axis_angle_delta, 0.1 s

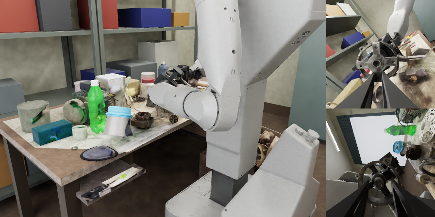R 382 -59 189, -17 97 15, -4 14 -99, 45. L 372 -16 176, 45 -89 10, -67 -40 -63, 15. Camera -489 942 463, 65 -69 -32, -73 -69 0

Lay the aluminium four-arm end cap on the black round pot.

right position: 0.2 0.0 0.2; rotation: 0.44 -0.80 -0.41 0.2; gripper: 4.6
left rotation: 0.81 0.57 -0.10 0.1; gripper: 0.0
